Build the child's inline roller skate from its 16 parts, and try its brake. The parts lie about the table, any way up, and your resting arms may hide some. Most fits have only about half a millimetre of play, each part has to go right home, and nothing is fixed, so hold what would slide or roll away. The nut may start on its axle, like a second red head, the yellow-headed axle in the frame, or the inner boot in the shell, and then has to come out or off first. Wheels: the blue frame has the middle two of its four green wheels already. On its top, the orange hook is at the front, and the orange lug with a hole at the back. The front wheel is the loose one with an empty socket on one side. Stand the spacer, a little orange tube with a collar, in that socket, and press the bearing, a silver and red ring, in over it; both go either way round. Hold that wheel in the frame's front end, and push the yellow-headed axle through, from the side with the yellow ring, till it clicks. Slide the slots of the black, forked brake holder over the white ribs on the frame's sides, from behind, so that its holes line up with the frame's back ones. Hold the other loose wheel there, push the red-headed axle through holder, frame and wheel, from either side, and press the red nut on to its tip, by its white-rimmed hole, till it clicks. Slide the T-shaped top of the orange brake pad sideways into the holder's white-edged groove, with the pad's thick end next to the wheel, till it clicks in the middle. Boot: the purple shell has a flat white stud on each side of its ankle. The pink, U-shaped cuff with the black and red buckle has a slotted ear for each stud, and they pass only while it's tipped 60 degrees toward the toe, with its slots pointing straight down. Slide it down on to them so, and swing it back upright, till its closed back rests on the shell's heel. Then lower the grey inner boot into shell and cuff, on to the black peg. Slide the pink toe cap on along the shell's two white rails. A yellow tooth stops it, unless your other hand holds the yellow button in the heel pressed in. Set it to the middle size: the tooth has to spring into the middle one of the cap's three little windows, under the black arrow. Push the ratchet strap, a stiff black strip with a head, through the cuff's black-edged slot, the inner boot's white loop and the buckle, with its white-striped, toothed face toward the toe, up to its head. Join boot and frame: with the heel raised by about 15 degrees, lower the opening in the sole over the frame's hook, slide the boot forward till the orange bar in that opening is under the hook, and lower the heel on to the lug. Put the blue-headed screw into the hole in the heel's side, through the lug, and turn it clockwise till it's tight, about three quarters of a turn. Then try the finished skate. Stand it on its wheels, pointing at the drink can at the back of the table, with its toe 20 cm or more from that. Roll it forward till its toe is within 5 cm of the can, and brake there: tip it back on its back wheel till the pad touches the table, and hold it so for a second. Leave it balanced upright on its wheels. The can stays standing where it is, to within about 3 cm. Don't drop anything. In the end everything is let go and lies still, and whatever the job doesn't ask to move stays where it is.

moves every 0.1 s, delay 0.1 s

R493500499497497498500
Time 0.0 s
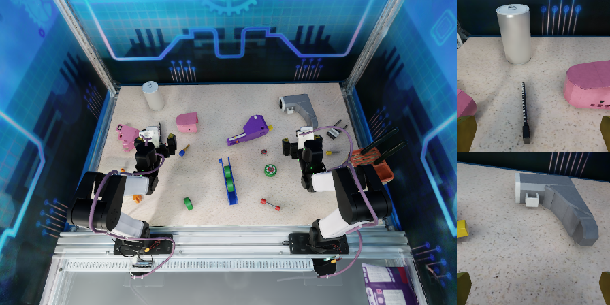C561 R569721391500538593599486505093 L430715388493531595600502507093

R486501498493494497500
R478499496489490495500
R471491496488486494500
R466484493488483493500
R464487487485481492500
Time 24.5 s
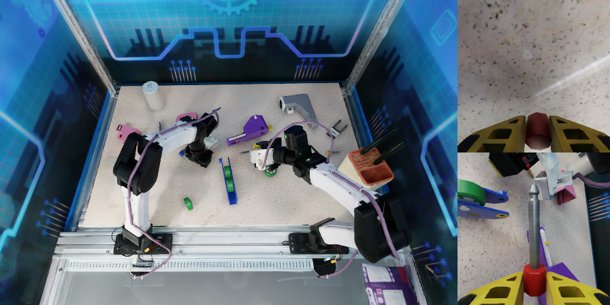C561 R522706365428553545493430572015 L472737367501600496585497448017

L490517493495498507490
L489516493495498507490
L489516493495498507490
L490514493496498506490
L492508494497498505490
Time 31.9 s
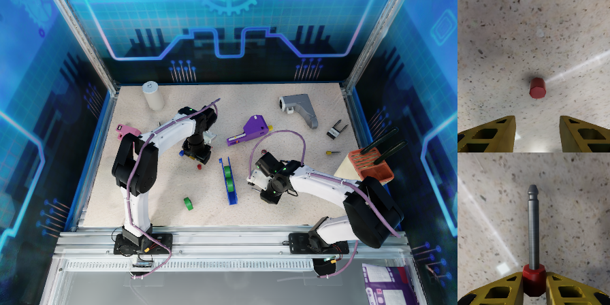C561 R535738334483598508548501588015 L470728366495600493587501451033

R504514493496500496490
R505515493497500496490
R505512493497500496490
R505509493497500496490
R504506494497500496490
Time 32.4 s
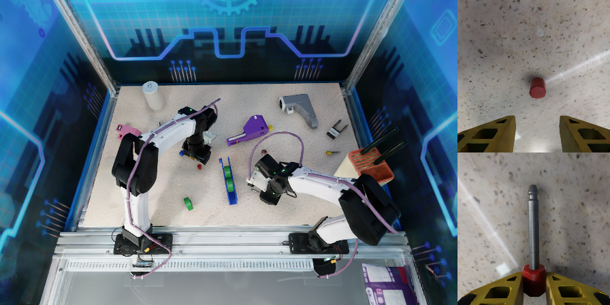C561 R535741334483598508548501588015 L470728366495600493587501451033

R504505493497500496490
R505505493497500496490
R505505493497500496490
R505505493497501496490
R505504494497501497490
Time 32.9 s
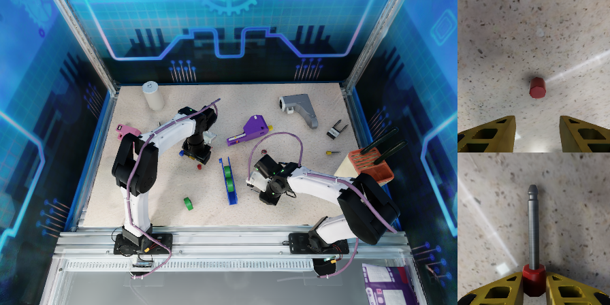C561 R535741334483598508547501588015 L470728366495600493587501451033

R504502496498501498490
R504501497
R503501497
R503501498
R502500498
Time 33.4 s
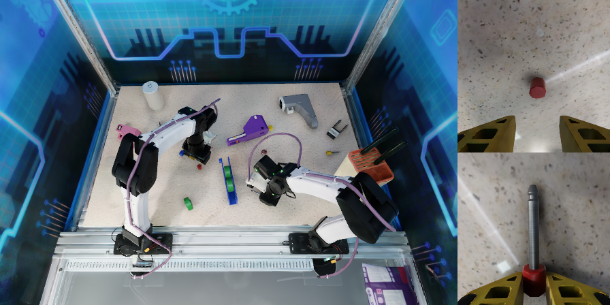C561 R535742333485599507548501588015 L470728366495600493587501451033

R502500499
R502500499
R502500499
R502500499
R502500499
R501500498
R501500498
R501500498
R502500499
R501500499499500499517
R500500499500500500517
R500500499500500500514
R497499504
R496491505502500502500
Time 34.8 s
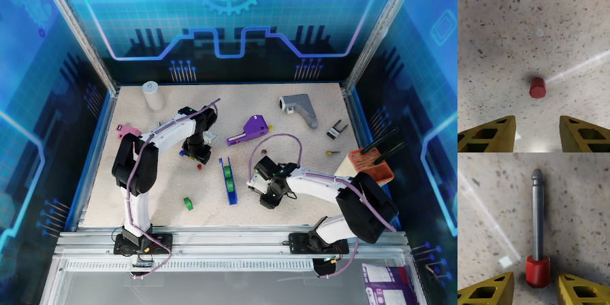C561 R537742331487599504548503588030 L470728366495600493587501451033

R496482505503500502500
R497472505503500503500
R496463507504500504500
R493458510505500504500
R494458508504499504500
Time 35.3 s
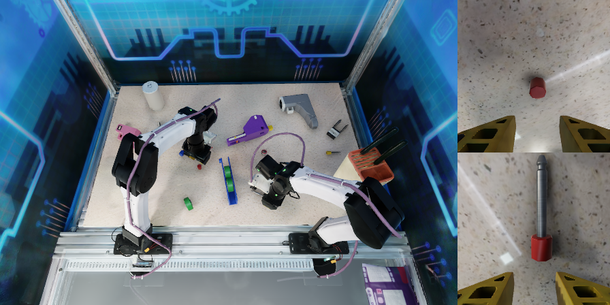C561 R538736330488599504548503588030 L470728366495600493587501451033

R496463506503499503500
R497467505503499503500
R496476505503499503500
R495482507503499503500
R494487508503499503500
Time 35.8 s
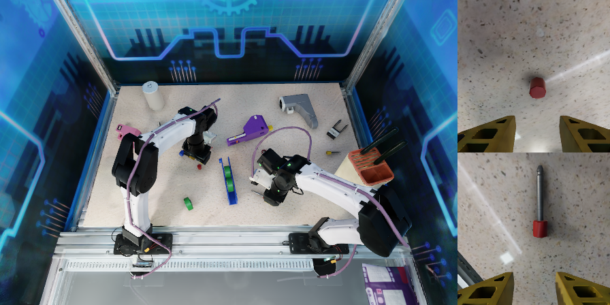C561 R539728329488599503548503588030 L470728366495600493587501451033

R492487510504499504500
R491488512505499505500
R490488512505499505500
R491490510505499505500
R493493508504500504500
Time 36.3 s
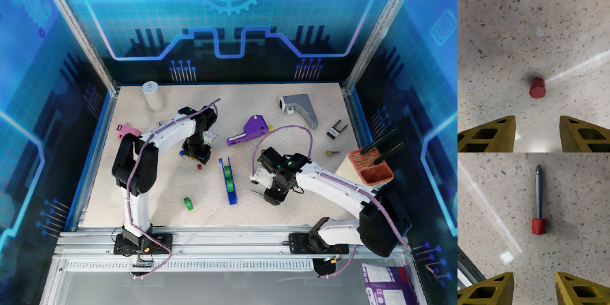C561 R538726330488599504548502588030 L470728366495600493587501451033

R495496505503500503500
R496498504
R497498503
R497499503
R498499502
R499500501
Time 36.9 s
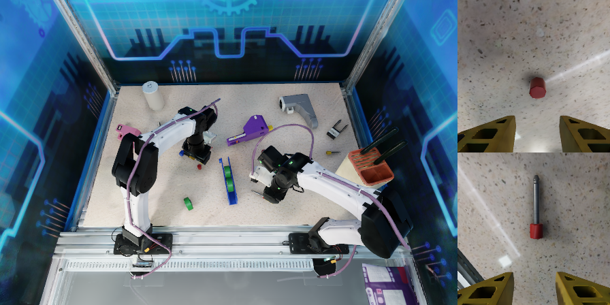C561 R538725331486599506548502588030 L470728366495600493587501451033

hold
hold
hold
hold
R501501506497503497540
R502501513495506495540
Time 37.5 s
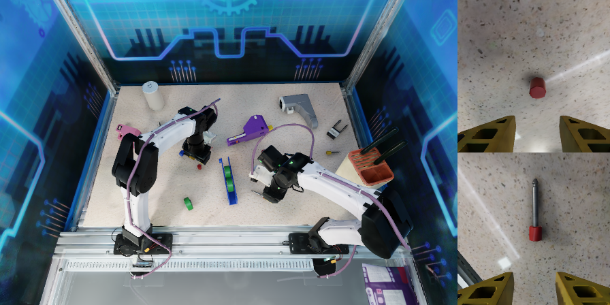C561 R537724332485599507548501588048 L470728366495600493587501451033

R502503522492510492523
R505507523488513489500
R509509523485516486500
R512509523484518484500
R514509523483519483500
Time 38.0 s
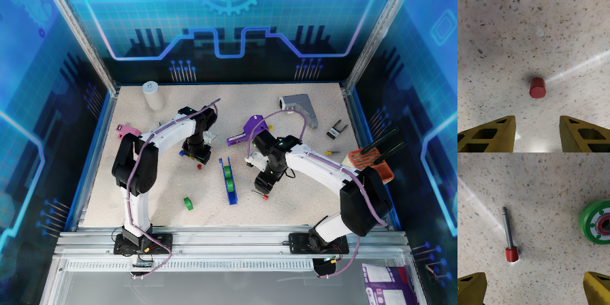C561 R535724344491600502559504581070 L470728366495600493587501451033

R515509521482519482500
R516509517481518482500
R517508511482517483500
R517507502483514484500
R517507497484512485500
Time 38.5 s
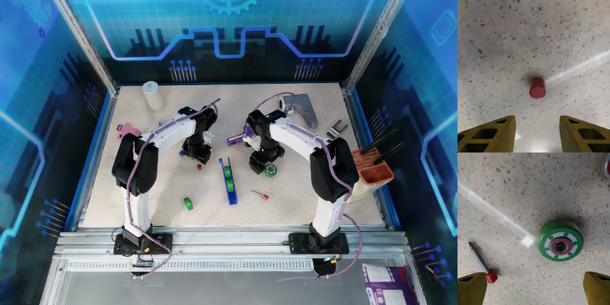C561 R535725360503599490575504566070 L470728366495600493587501451033

R516506494484510487500
R515507494485509488500
R515507492486508488500
R513507489487506489500
R513507489488505490500
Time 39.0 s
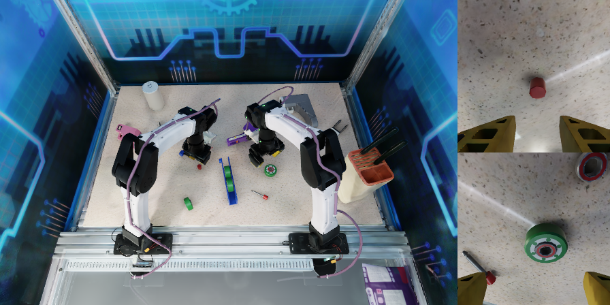C561 R536725364508598482581504558070 L470728366495600493587501451033

R513507490488506490500
R513507493488506490500
R513507491488506490500
R513507488488504491500
R513507484489503491500
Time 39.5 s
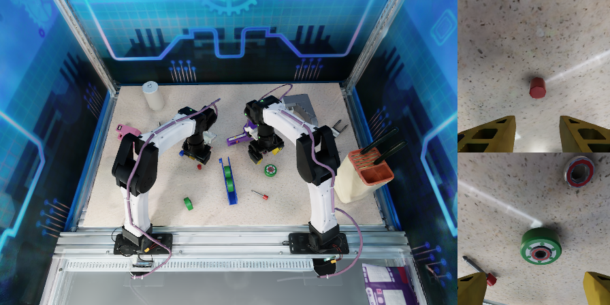C561 R536726367510597479584503554070 L470728366495600493587501451033

R512507484489502492500
R511507485490502492500
R511507485490502492500
R510506487492502493500
R507503490494501495500
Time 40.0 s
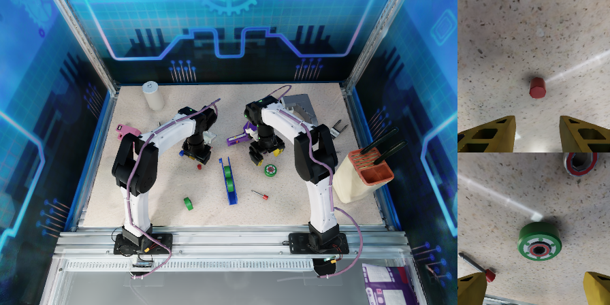C561 R537727365514595473585502552070 L470728366495600493587501451033

R504500493497500498500
R502499496
R501500498
hold
hold
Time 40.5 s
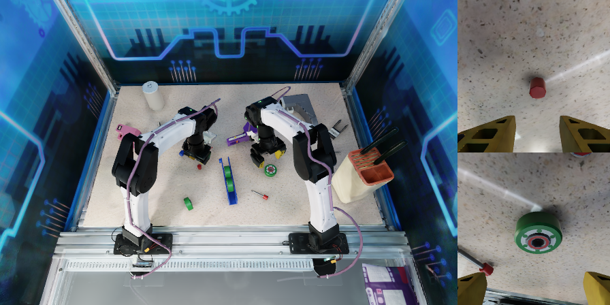C561 R539727363517594470586501552070 L470728366495600493587501451033

hold
R502511498
R504521497
R504521497
R502522502
R499521505504499502500
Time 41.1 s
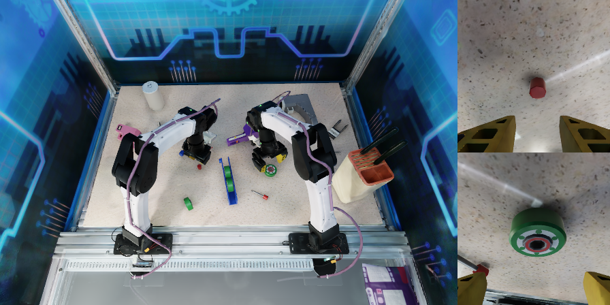C561 R541731360519592466586501551070 L470728366495600493587501451033

R499521504504499502500
R499518504504499502500
R499516505504499502500
R499515505504499502500
R499514504503499502500
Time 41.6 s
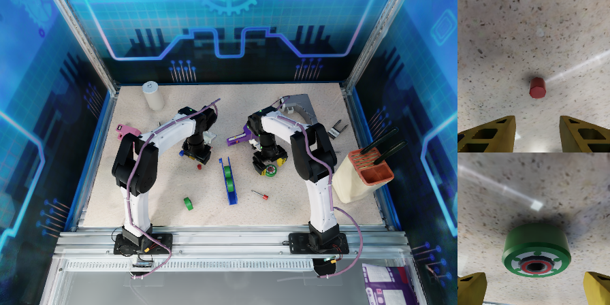C561 R542737360518593467586501551070 L470728366495600493587501451033

R499514503503499502500
R499514503503499502500
R499513503503499502500
R499510504503499502500
R498507505502499502500
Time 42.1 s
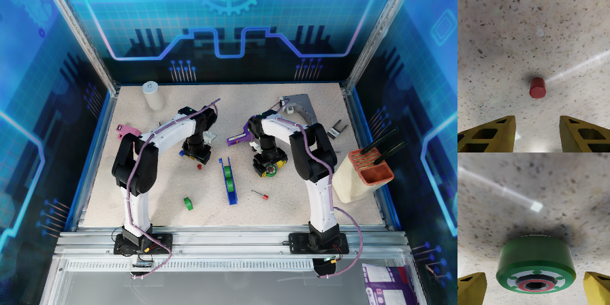C561 R542740359518593468586501551070 L470728366495600493587501451033

R498506505502499501500
R498505504
R498505504
R498505503
R499504502
R500503500
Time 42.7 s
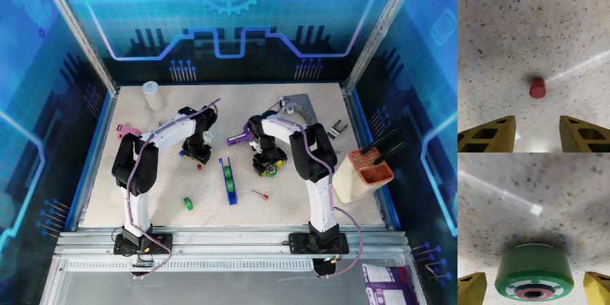C561 R542741360517594470586501551070 L470728366495600493587501451033

R500502499
hold
hold
hold
hold
R500500499500500500466
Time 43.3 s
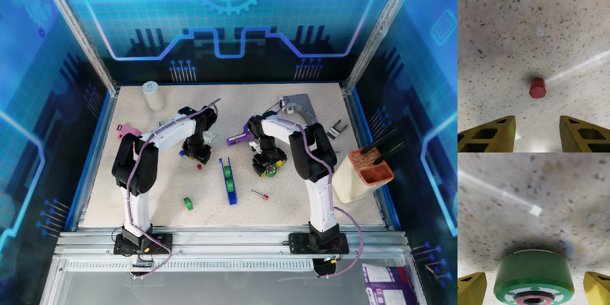C561 R542741360517594470586501552070 L470728366495600493587501451033

R501500500500500500466
R501492500500500500481
R500483500500500500488
R500477500500500500488
R500470500500500500488
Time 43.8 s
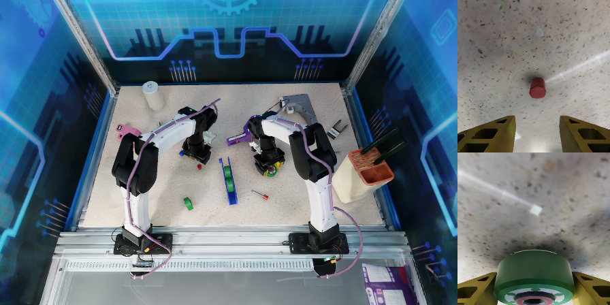C561 R542741360518593469586501552049 L470728366495600493587501451033

R499471502
R499475502
R500479501
R500480501
R499480502
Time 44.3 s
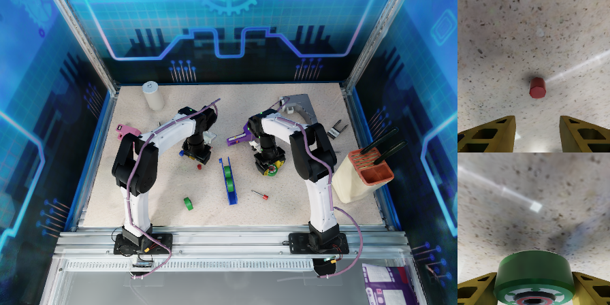C561 R542739360519593468586501552049 L470728366495600493587501451033

R499481502
R499482503503500501490
R499486502503500501490
R499492501
R500498500
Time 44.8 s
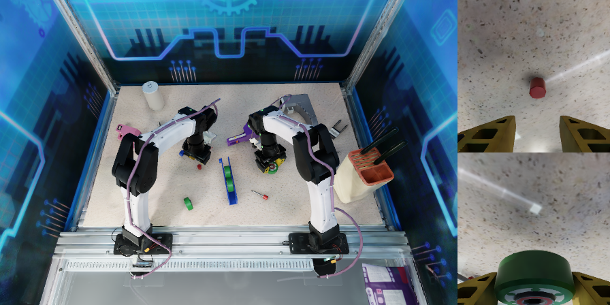C561 R542734360518594470586501552049 L470728366495600493587501451033

hold
R500502501
R499502501
R499502501
R499502501
R500502501
R500502501
R500502501
R499502501
R495497502503500503490
R490493504506500507490
R483487507511501511490 L501494501499498496539
R477482510516502516490 L501488503499496492539
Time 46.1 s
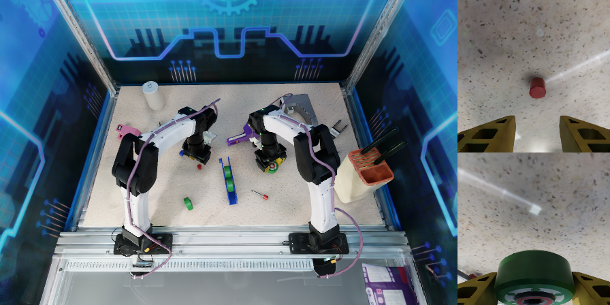C561 R542733361517594472586500552049 L470728366495600493587501451042

R472479509518502519490 L502479505499494486520
R467481509519502521490 L503471507499493482500
R462483510519502522490 L507461509500492478500
R460483512520502524490 L510452510502492475500
R459482515521502525490 L512446510503491473500
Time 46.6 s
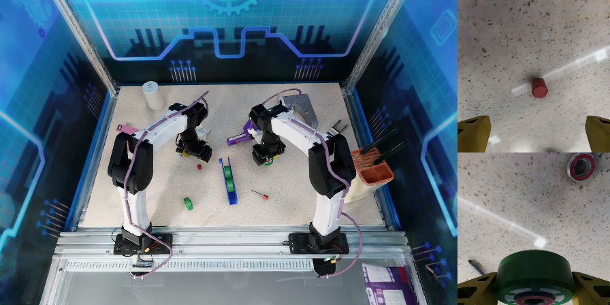C561 R535724364499600493586504551049 L468725368510599489591486461071

R458479517521501526490 L512444508502491472500
R457477519522501526490 L512445506501491471500
R456476519522501526490 L512445506501491471500
R455474519523501527490 L513445506501491471500
R455472520524501528490 L513442507501491471500
